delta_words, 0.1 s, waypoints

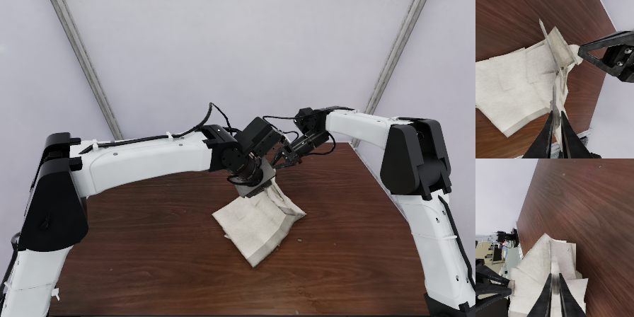R 117 447 503, -78 60 -16, 43 71 55, 10. L 74 419 387, 43 83 36, 81 -53 25, 11. Camera 575, 0 63 77, 100 0 0

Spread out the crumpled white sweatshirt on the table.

R right 0 tipaway 0 close 10 L right 1 up 3 near 1 tipright 1 close 11
